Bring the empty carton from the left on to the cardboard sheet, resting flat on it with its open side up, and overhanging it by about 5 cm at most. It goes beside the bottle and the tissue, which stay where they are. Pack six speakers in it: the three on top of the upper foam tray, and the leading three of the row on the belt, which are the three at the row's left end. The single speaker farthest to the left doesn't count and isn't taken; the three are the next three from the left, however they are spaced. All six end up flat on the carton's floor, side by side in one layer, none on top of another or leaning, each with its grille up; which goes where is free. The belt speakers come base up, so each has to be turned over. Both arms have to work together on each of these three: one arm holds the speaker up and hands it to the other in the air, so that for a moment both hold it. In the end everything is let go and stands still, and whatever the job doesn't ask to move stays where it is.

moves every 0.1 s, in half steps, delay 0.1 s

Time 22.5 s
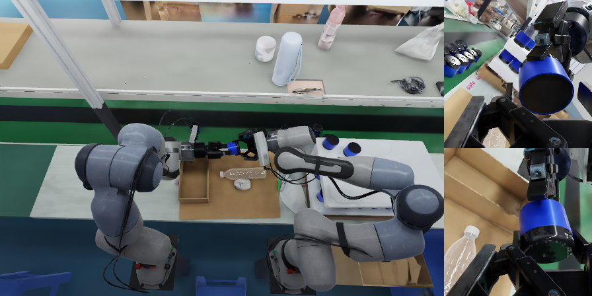C562 R516748382418555515476443579059e646680294 L514747380600499503502436423076e434647313

hold
hold
L496500502
L496500502
L496500500500500500460
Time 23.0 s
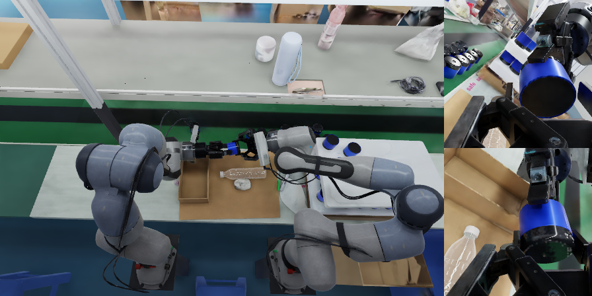C562 R516748382418555515476443579059e646680294 L515747380600499504503436423076e435647313

L498500500500500500460
L500500498500500500460
L500500498500502500460
L500500498500502500460
L500500498500502500460
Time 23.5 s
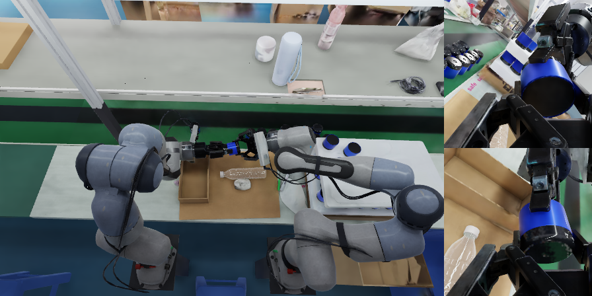C562 R516748382418555515476443579059e646680294 L515747380600499505503436423060e435647313

hold
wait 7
R498500500500500500528
R498500500500500500528
R498500500500500500528
R498500500500500500522
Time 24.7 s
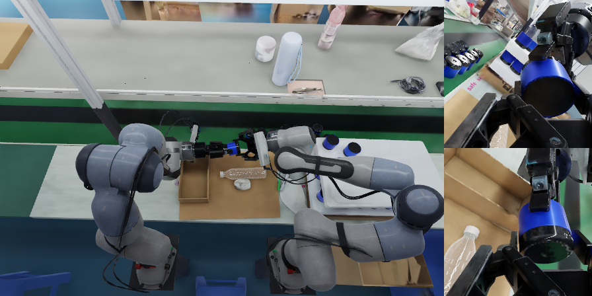C562 R516748382418555515476443579071e646680294 L515747380600500504503436423060e435647313

R500502500500500500510
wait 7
R514492497
R530482496
R562472497501502492500 L484504497
R588460499501502488500 L467508494
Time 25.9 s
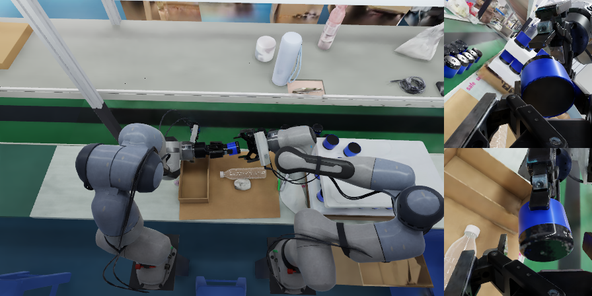C562 R517747382418556514475444579087e646679293 L515747380600499504502436423060e435647313

R584494522503508466500 L441512488504498506490
R567532543506514445500 L418518482507498514490
R541574561507518427500 L416518474515498535490
R526604574505520409500 L419512466524500554490
R519616589509520401500 L432500455529502568490
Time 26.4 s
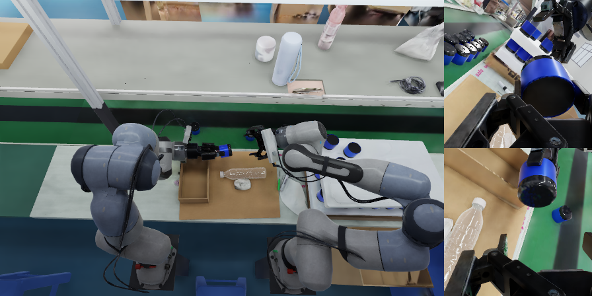C562 R529747385429568519470447579087e639669285 L504752379600510502507438422060e432646310

R519614599510520395500 L442486446534504574490
R521598599513518403500 L449482434532506576490
R525578592514516419500 L454486427530508576490
R526540584515514439500 L467488440522506553490
R524516576517514453500 L466492444522508553490
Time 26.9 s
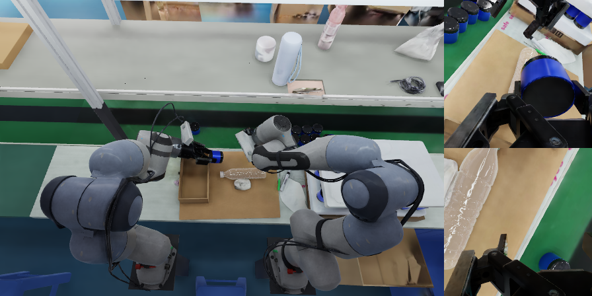C562 R530769394472594522453467582087e599645298 L494754372585553501525461412060e427638286

R521498565515512465500 L473500460515506537490
R518506559511512463500 L467506458516508549490
R521526567508512451500 L464508453518512559490
R522544581507516437500 L458506445521516569490
R511554599505518431500 L456502441521520573490
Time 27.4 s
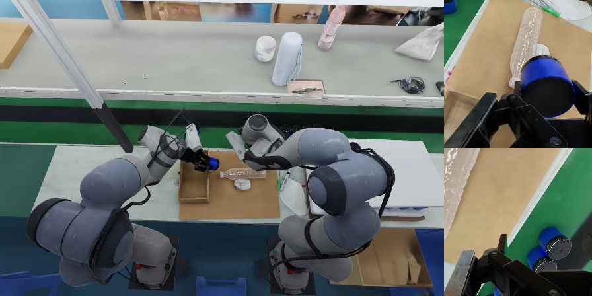C562 R535774402502596528449477583087e581645304 L489756364564577499527476407059e425638270

R504560614505518429500 L448502442521522573490
R504558628505516435500 L442512448520524575490
R506554638506516441500 L440520452518524575490
R507542626505512462500 L444530454511526573490
R508528612508510479500 L449536458507528574490
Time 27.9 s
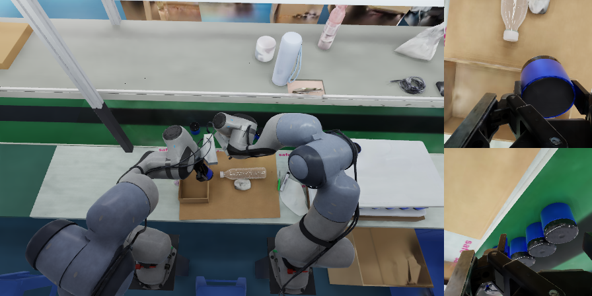C562 R537784416544586525450501587087e574659326 L482759354520598499516495401059e428640257

R508508584509506491500 L455546467503526568490
R512488559510504493500 L466554476501524562490
R509476539510500493500 L481556489499516540490
R504472530510498493500 L496558498496508520490
R502474526510498493500 L502544506494504506490
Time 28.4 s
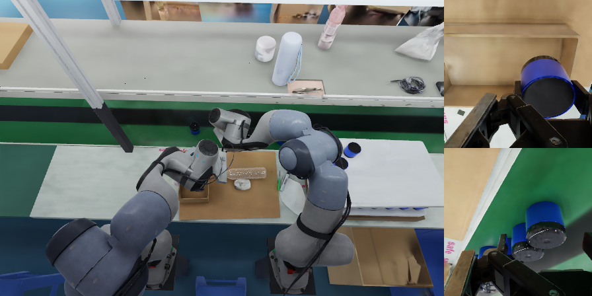C562 R538790425549584523454503589087e571669335 L474768347481598501502502400059e436641256

R504476524510498493500 L505528512
R503478520508500495500 L509514511
R503486512506500498500 L511506511
R502492506 L511502511
R504496502 L509502511
